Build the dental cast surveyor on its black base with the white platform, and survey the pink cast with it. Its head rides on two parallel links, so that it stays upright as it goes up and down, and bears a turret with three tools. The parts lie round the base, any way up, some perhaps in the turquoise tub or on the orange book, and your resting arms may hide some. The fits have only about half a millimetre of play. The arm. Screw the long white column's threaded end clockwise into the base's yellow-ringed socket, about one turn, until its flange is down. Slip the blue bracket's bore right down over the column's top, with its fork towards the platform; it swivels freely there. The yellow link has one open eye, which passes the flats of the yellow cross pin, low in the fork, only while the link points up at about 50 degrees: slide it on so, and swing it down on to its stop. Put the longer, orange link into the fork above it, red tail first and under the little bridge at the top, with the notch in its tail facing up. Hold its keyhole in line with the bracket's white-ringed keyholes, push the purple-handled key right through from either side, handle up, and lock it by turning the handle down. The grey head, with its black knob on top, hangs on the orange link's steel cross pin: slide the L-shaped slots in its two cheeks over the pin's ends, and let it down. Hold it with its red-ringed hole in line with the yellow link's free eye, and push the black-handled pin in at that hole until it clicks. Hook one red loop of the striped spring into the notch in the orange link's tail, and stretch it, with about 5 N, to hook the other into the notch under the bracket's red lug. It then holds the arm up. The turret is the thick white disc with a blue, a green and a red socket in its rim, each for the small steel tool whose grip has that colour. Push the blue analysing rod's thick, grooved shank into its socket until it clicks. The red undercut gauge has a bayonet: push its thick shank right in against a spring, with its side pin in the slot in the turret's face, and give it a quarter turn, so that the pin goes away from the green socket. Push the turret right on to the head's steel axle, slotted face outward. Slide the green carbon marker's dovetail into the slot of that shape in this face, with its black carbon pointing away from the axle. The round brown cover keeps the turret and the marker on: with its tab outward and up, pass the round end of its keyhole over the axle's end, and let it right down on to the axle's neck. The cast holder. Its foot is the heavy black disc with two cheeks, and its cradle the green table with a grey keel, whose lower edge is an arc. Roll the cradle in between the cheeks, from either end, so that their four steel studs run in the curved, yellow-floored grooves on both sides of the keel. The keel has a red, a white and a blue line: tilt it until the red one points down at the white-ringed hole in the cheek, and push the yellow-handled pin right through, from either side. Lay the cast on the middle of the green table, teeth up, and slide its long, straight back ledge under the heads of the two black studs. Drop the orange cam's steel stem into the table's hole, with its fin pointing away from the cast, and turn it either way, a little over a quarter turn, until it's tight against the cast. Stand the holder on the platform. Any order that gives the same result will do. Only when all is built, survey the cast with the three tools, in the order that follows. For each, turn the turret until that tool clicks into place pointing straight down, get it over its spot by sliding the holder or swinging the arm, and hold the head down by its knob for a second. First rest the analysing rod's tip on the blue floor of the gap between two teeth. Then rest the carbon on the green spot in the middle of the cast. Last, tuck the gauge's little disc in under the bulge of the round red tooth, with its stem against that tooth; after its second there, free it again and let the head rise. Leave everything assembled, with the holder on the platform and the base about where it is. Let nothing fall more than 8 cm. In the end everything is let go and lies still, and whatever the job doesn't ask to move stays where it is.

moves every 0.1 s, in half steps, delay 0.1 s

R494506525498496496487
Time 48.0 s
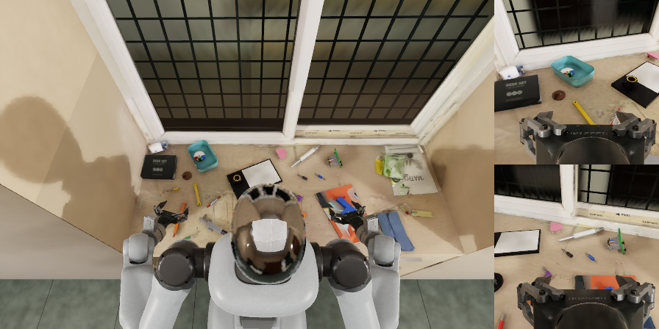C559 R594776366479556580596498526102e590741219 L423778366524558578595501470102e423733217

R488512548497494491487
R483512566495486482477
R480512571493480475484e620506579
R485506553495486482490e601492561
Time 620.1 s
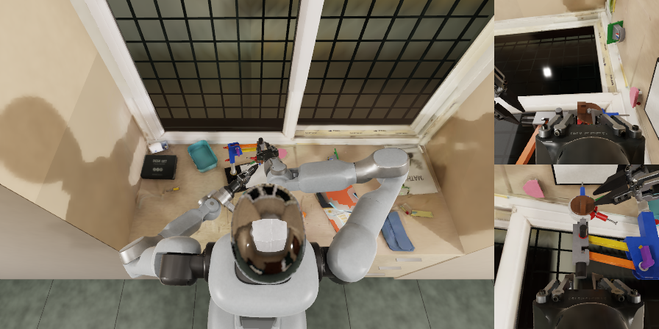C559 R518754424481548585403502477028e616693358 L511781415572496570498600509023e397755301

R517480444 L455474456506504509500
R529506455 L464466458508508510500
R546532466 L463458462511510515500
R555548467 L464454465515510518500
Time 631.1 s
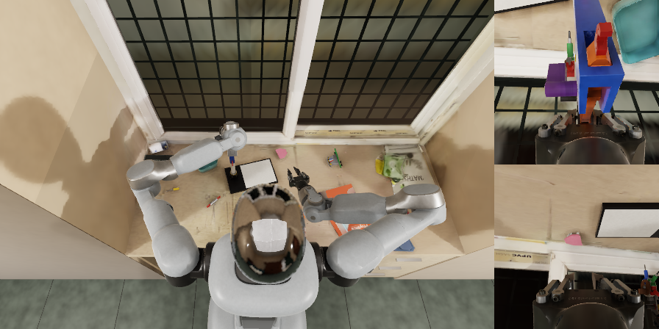C559 R553787411480548586403501476028e640703330 L478766459485569571401491488026e409713358

L488502496498490499500e503482507
L488502496498490499500
L488502496500490500500
L488502496500490500500
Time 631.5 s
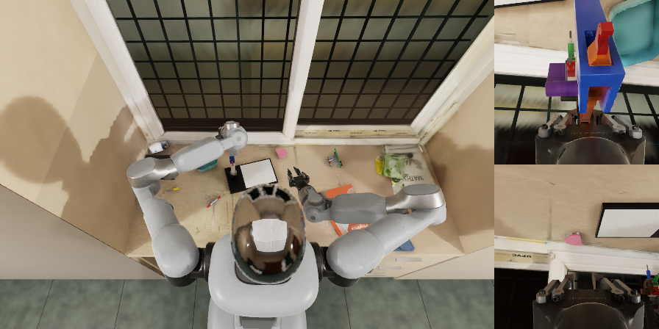C559 R553787411480548586403501476028e640703330 L475766459481569570402492481026e410711359

L490502498500490500500e506484509
L494502498500494500500e503482507
hold
hold
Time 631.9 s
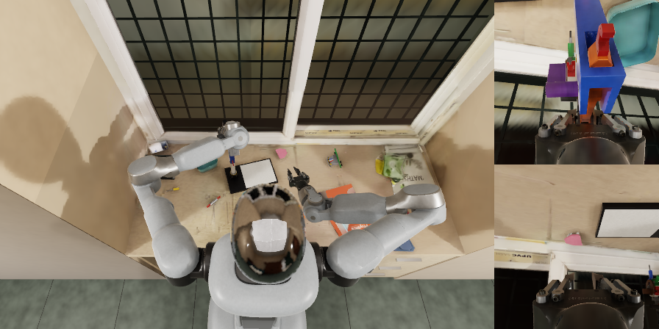C559 R553787411480548586403501476028e640703330 L474766459477569569403491476026e411709360

hold
L501502498498498499514
L501502498498500499509
L500500500501500498506
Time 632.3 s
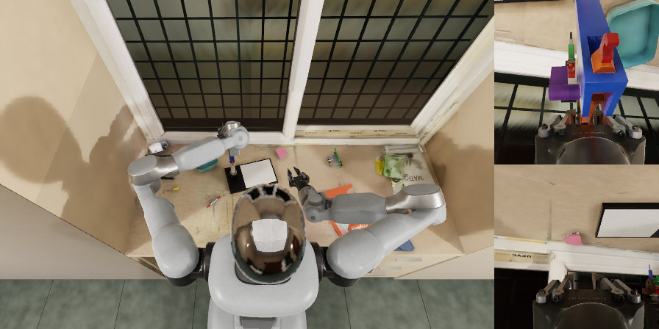C559 R553787411480548586403501476028e640703330 L474766459477570568403491476031e411709360

hold
hold
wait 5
L509470472
L516442445
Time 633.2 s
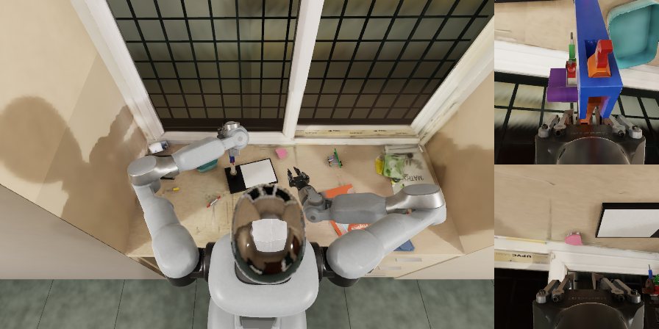C559 R553787411480548586403501476028e640703330 L473766458477569568403492476035e410708360

L527424433
L526426428e484426501
L515432415498508499500e470384494
L499430407498512503500
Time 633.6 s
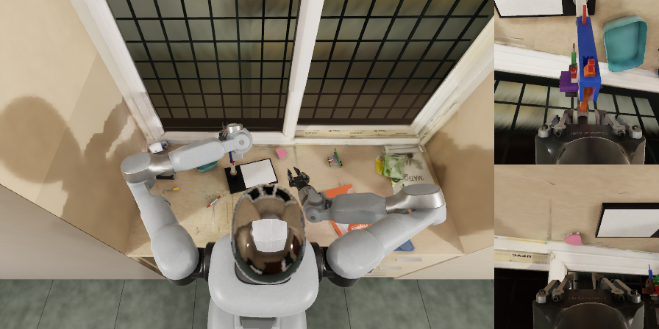C559 R553787411480548586403501476028e640703330 L477752444478570568403493476035e407699359

L493454412497514505500
L496472422495516504500e466444469
L488482426493514503500e464452465
L493482454496510502500
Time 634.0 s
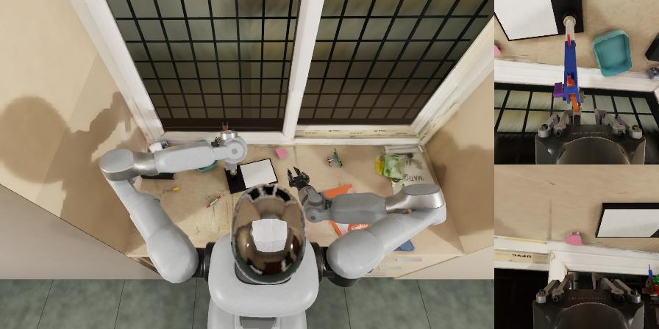C559 R553787411480548586403501476028e640703330 L476744427483572567402491485035e399683354

L493492451495512504500
L487496438492516504500e465468459
L486494426491518503500e458462449
L490494452493512503500
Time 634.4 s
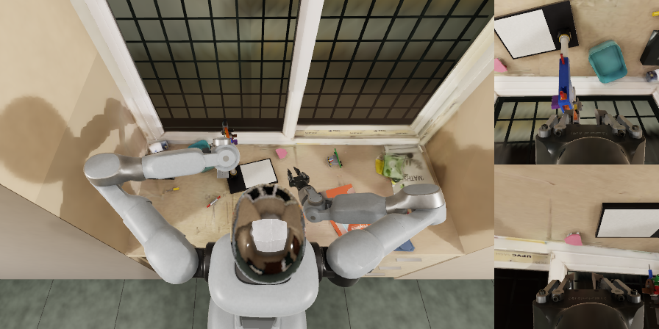C559 R553787411480548586403501476028e640703330 L474742415488575565401489494035e393678346

L490504452493514503500
L484510440491520503500e458486441
L480512427488524504500e451488427
L487506456493514503500
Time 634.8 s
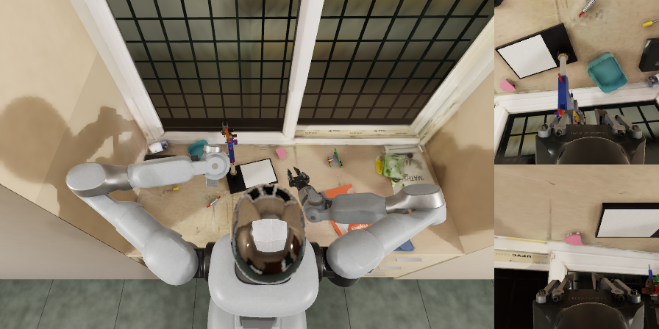C559 R553787411480548586403501476028e640703330 L471743404494579561401487507035e385675337

L485516458493516503500
L482526446488524504500
L480528442488522504500e464512436
L481534450488522504495e470516438
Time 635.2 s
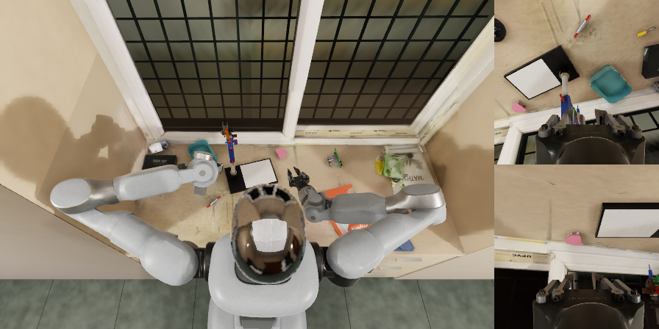C559 R553787411480548586403501476028e640703330 L467747394501583556403487522035e378678325

L478544451487526505495
L480542459488520504500
L482548463486520502500
L482558466486524502500
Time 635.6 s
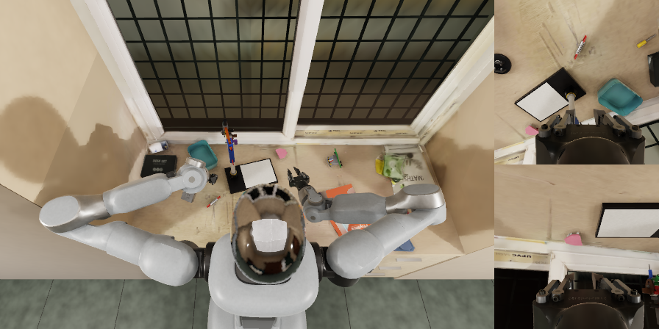C559 R553787411480548586403501476028e640703330 L464754385508587548409487539031e373681313

L479556471488520504500
L480560479488518504500
L479566485487522505500
L474576484487520505500e513446509
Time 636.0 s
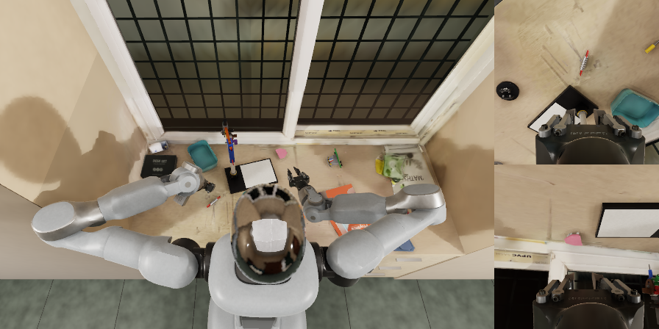C559 R553787411480548586403501476028e640703330 L462766379514591539417489554031e371678307

L480546493492510504500
L484546499491508503500
L488558506492514501500
L482576505491516503500e523468550
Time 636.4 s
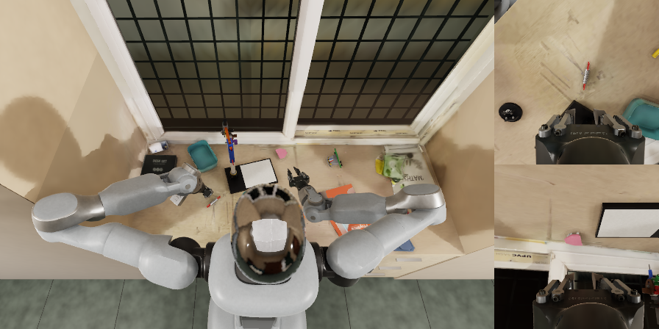C559 R553787411480548586403501476028e640703330 L459777378516594531423491564031e374671311

L487552501493510503500e527458546
L485550507495506504500
L491560516495508504500
L489574516492510504500e545480578
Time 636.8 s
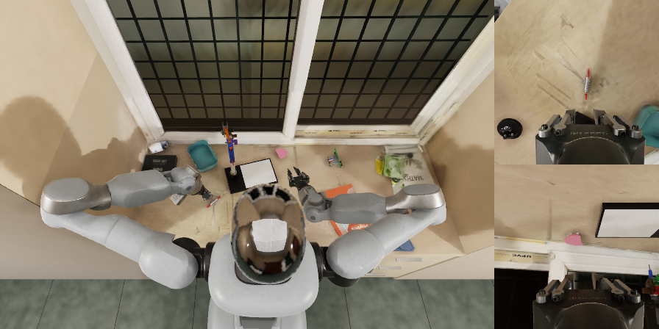C559 R553787411480548586403501476028e640703330 L458789379517595526429494570031e378666320

L491546516496506502500e539474559
L487548515498502503500
L494554515499502502500
L496554517499502502500
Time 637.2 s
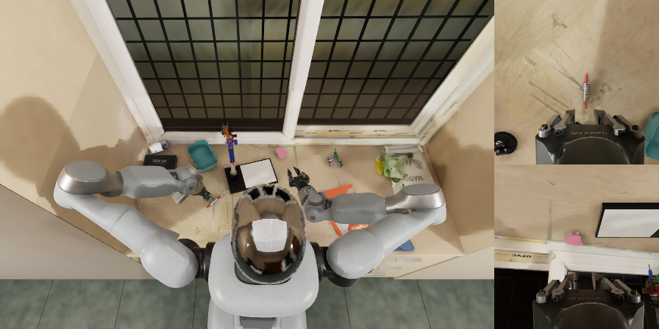C559 R553787411480548586403501476028e640703330 L457798381518596523432495573031e385664331

L499540516499502502500
L498532510e521508532
L497528508
L496524502
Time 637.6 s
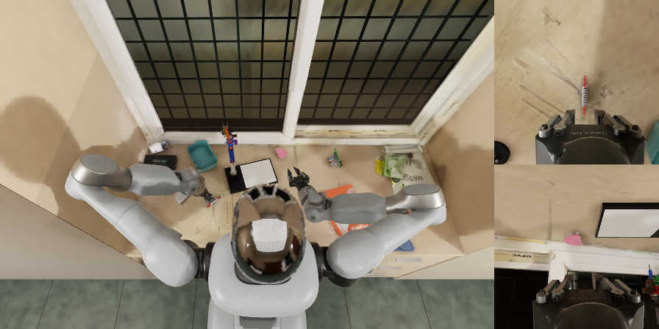C559 R553787411480548586403501476028e640703330 L457808384518596522433496574031e389667339

L496520502
L498514506
L498514506
L498512506
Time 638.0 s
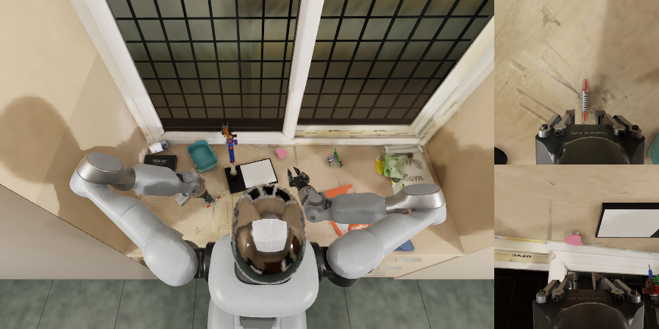C559 R553787411480548586403501476028e640703330 L457812383517596521433496574031e390669341

L499512504
L499510504
L498506503
L497502505
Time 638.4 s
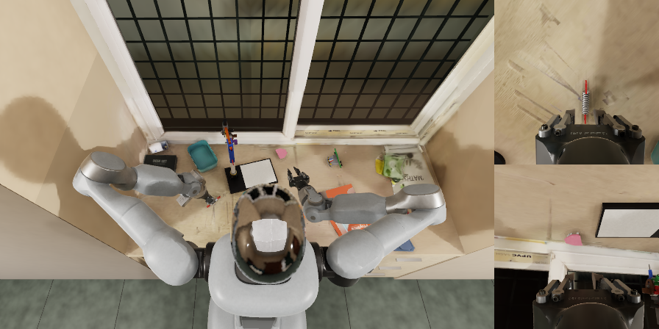C559 R553787411480548586403501476028e640703330 L457814383517596521433496574031e391670343

L498500506
hold
hold
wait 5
L500508500
